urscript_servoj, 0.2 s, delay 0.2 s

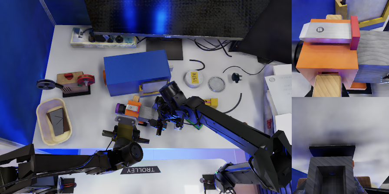R joints 38 89 52 -26 -18 145, 244 -48 60, 12 51 -85, -97 23 0, 46. L joints -74 90 32 12 -51 -40, 216 31 58, 84 -20 -50, -23 -97 1, 24. Camera 7 -2 856, 37 -3 -93, -2 -100 3
servoj([0.6579, 1.5454, 0.9111, -0.4614, -0.3127, 2.5328]) # right
rq_move(121) # right
servoj([-1.3000, 1.5727, 0.5544, 0.2008, -0.8898, -0.6985]) # left
rq_move(185) # left

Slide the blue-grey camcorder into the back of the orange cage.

servoj([0.6798, 1.5562, 0.9441, -0.4006, -0.3567, 2.5474]) # right
rq_move(251) # right
servoj([-1.3196, 1.5697, 0.5658, 0.2531, -0.7713, -0.6845]) # left
rq_move(255) # left
